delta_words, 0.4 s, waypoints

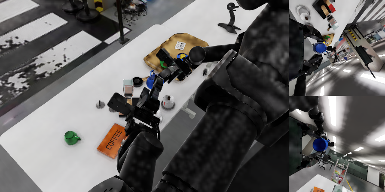R 50 612 556, -57 -38 -73, -52 85 -4, 60. L 32 597 533, 17 16 97, 52 -85 5, 74. Camera 918, 0 79 62, 100 0 0

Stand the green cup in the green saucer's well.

R right 0 tipaway 0 close 41 L left 9 up 8 near 58 tipaway 0 open 1
